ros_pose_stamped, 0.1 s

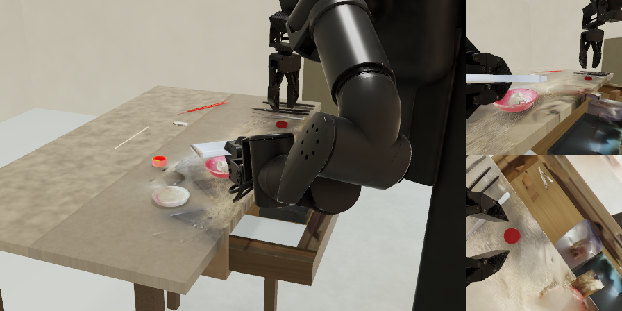R 433 -279 63, 0 1 -100, 25 97 1, 50. L 290 128 78, 80 -56 -21, -17 12 -98, 12. Camera -451 999 542, 60 -71 -38, -76 -65 1
right_pose: {position: {x: 0.4328, y: -0.2791, z: 0.0634}, orientation: {x: 0.127, y: 0.992, z: 0.004, w: 0.001}}
right_gripper: {position: 0.0497}
left_pose: {position: {x: 0.2900, y: 0.1281, z: 0.0779}, orientation: {x: -0.361, y: 0.689, z: -0.557, w: 0.291}}
left_gripper: {position: 0.0119}

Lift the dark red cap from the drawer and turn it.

right_pose: {position: {x: 0.4328, y: -0.2791, z: 0.0633}, orientation: {x: 0.127, y: 0.992, z: 0.004, w: 0.001}}
left_pose: {position: {x: 0.2853, y: 0.1300, z: 0.0770}, orientation: {x: -0.359, y: 0.692, z: -0.553, w: 0.292}}
left_gripper: {position: 0.0000}
